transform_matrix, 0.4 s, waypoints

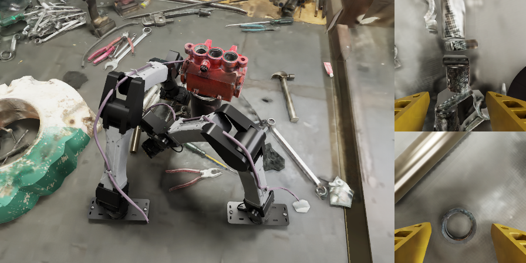R 250 131 26, 33 32 -89, 70 -71 0, 65. L 455 68 34, 20 -16 -97, -34 -94 8, 61. Camera -183 -32 854, 51 1 -86, 3 -100 0
right matrix: 0.631 0.701 0.333 0.250 0.622 -0.713 0.323 0.131 0.463 0.004 -0.886 0.026; gripper: 0.065
left matrix: 0.919 -0.339 0.201 0.455 -0.312 -0.937 -0.156 0.068 0.241 0.080 -0.967 0.034; gripper: 0.061

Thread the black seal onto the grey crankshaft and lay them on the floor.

right matrix: 0.635 0.702 0.322 0.246 0.627 -0.712 0.316 0.129 0.452 0.001 -0.892 0.014; gripper: 0.064
left matrix: 0.925 -0.322 0.202 0.459 -0.299 -0.944 -0.139 0.068 0.235 0.068 -0.970 0.020; gripper: 0.060
